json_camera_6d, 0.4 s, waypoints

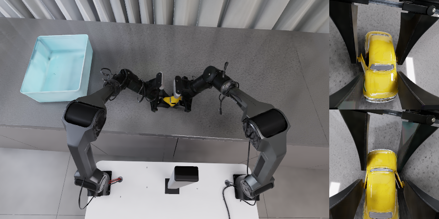R 50 -42 821, -57 36 74, -4 -91 42, 57. L 6 -39 819, 75 37 54, 1 82 -58, 43. Camera 751, 0 -42 -91
{"right": {"position": [0.050, -0.042, 0.821], "rotation": [-0.819, -0.211, -0.534, -0.038, -0.908, 0.416], "gripper": 0.057}, "left": {"position": [0.006, -0.039, 0.819], "rotation": [0.659, -0.437, -0.613, 0.007, 0.818, -0.576], "gripper": 0.043}}

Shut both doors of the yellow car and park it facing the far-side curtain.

{"right": {"position": [0.049, -0.039, 0.820], "rotation": [-0.813, -0.213, -0.542, -0.045, -0.905, 0.423], "gripper": 0.040}, "left": {"position": [0.006, -0.039, 0.819], "rotation": [0.659, -0.436, -0.613, 0.006, 0.818, -0.575], "gripper": 0.034}}
